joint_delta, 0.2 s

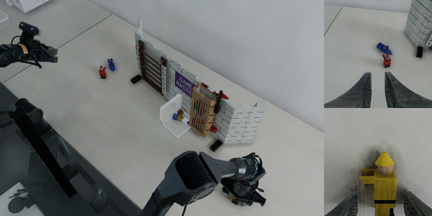R joints -19 115 -66 -2 49 -32, 327 -422 15, -2 1 -100, 24 -97 -1, 53. L joints 8 31 -42 6 52 -7, 185 351 290, 78 23 -58, 28 -96 0, 17. Camera -108 -512 1010, 43 43 -79, 70 -71 -1

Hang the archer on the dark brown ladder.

R500500500500489502499 L500500500500500500501
